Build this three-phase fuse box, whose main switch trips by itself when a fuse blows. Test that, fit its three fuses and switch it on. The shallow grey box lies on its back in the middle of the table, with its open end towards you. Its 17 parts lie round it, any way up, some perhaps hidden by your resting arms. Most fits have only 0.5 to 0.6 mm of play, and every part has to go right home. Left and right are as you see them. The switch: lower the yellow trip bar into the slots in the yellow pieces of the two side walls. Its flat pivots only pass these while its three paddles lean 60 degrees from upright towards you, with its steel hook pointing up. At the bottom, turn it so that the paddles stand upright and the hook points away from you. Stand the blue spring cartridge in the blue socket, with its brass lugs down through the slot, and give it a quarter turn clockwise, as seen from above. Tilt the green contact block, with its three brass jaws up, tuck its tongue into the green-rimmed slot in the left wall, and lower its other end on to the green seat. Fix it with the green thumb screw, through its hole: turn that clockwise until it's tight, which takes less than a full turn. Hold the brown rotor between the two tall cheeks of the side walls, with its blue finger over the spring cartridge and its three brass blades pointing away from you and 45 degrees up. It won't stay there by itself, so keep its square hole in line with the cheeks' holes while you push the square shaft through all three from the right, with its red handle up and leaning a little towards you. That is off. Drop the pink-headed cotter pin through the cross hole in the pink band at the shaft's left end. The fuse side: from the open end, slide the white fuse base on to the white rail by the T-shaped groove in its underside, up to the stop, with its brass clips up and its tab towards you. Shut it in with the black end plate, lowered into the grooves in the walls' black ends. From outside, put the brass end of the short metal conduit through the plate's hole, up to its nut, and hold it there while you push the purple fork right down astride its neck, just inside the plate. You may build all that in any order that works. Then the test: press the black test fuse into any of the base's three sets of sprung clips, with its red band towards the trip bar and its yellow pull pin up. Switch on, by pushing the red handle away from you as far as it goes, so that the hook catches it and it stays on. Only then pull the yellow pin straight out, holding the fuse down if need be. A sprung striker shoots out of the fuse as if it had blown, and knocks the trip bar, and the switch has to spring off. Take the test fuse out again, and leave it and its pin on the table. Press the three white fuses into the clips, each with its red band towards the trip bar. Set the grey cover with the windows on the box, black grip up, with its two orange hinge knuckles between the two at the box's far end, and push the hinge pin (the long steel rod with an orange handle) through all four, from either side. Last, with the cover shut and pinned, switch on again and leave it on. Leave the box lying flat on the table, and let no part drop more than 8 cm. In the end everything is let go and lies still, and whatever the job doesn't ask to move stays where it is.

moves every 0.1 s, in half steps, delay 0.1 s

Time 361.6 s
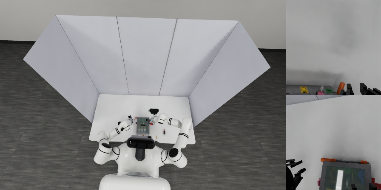C560 R520840365473592528595522521030e588743323 L473851374506586551465454582022e424783303

R521492489512420459500
R521492487508420461500e475480514
R521490485504418464500e477490509
R521498479498420466500 Le491490513
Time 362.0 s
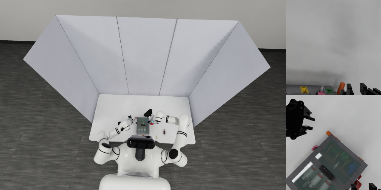C560 R525838363486597522566492575030e582735327 L473851373506586551465454582022e424783304

R519500479498422468500 Le491490513
R515508485496434474500
R511516487495444478500e478520505
R506534496495466486500e484542501
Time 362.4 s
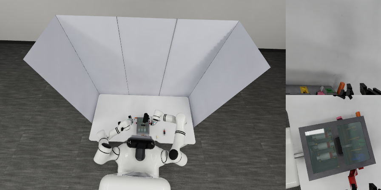C560 R530839359497599516514485598030e576734329 L473851373506586551465454582022e423782305

R502554496496484494500
R502562498498494498500
R498562500
R496548500
